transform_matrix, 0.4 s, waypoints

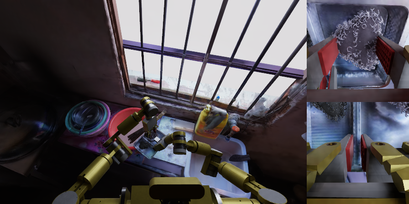R 392 53 340, 19 35 -92, 76 -64 -8, 10. L 480 71 350, -9 -11 -99, 76 -65 0, 48. Camera -48 68 1396, 62 0 -78, 0 -100 0
right matrix: 0.618 0.762 0.193 0.392 0.684 -0.642 0.346 0.053 0.387 -0.081 -0.918 0.340; gripper: 0.010
left matrix: 0.648 0.756 -0.088 0.480 0.749 -0.654 -0.106 0.071 -0.138 0.003 -0.990 0.350; gripper: 0.048

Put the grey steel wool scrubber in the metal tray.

right matrix: 0.622 0.758 0.196 0.391 0.684 -0.648 0.335 0.056 0.381 -0.074 -0.922 0.342; gripper: 0.000
left matrix: 0.648 0.756 -0.094 0.478 0.748 -0.655 -0.106 0.072 -0.142 -0.002 -0.990 0.347; gripper: 0.063
